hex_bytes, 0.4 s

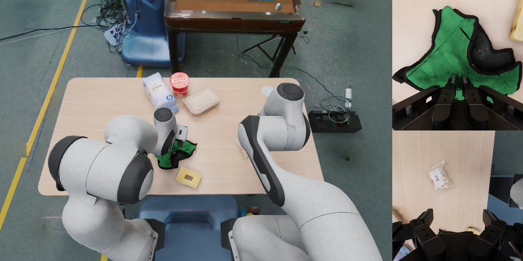R 258 805 339, 1 100 0, 3 0 -100, 85. L -108 1060 419, 0 100 3, -21 3 -98, 10. Camera 1105, 2 91 42, 100 -2 0

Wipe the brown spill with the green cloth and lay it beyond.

8008008008008008000026208CC7E97F97F87FFFFF
